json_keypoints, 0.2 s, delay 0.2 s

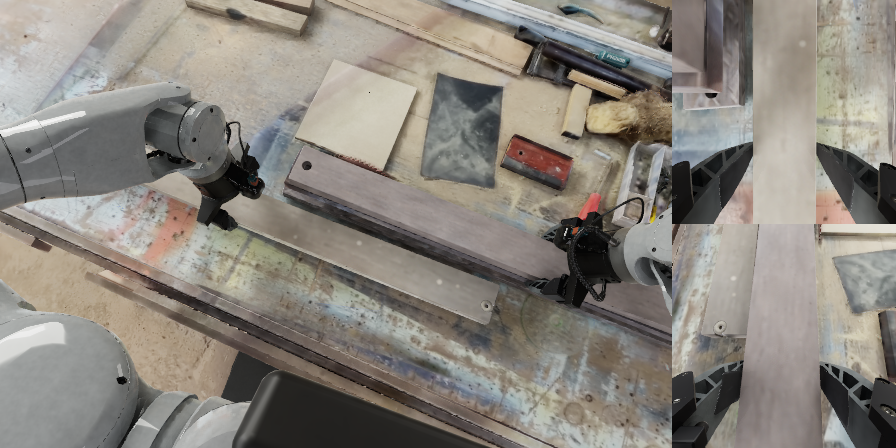R 382 -221 61, 3 43 -90, 100 -6 0, 70. L 320 287 33, -1 -16 -99, -100 6 0, 66. Camera 86 27 835, 30 11 -95, 34 -94 0
{"right": {"points": [378.3, -272.2, 169.8, 336.8, -218.5, 61.1, 426.5, -223.7, 61.5]}, "left": {"points": [320.9, 306.8, 150.9, 276.7, 289.7, 32.6, 362.4, 284.7, 32.4]}}

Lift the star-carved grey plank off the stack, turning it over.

{"right": {"points": [377.4, -272.6, 149.9, 347.0, -219.5, 41.3, 414.3, -223.2, 41.5]}, "left": {"points": [287.9, 301.6, 158.3, 268.2, 282.2, 36.9, 334.5, 276.6, 45.5]}}
